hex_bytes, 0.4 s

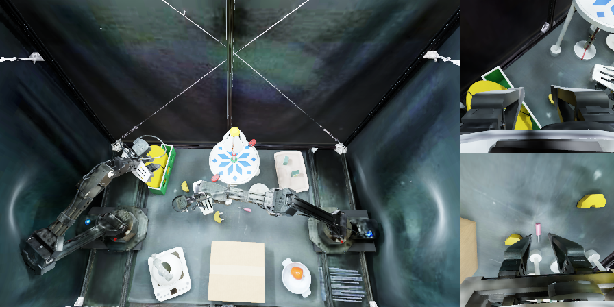R -106 1193 315, -8 100 -2, -36 -1 93, 35. L -292 965 420, 50 73 47, 70 -1 -72, 31. Camera 1250, 1 90 43, 100 -1 0

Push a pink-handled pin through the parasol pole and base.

7EC7EE8948008008007C68057FA80B800800800850
